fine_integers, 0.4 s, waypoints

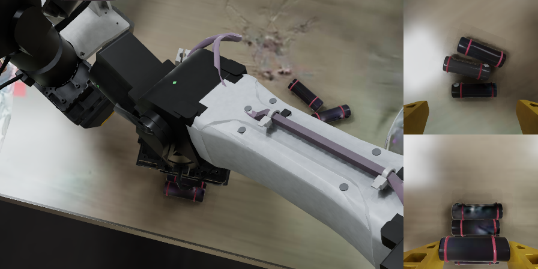R 254 43 54, 24 -1 -97, 1 -100 1, 50. L 312 200 61, 23 -12 -97, -52 -86 -1, 75. Camera 2 0 703, 40 5 -92, 21 -98 4
25432,4319,5366,31104,96,3764,5031,31219,19957,6067,29470,-8237,3937,7479

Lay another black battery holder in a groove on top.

25538,4138,4960,30949,35,3849,3996,30798,19946,5734,29383,-8260,3747,7390
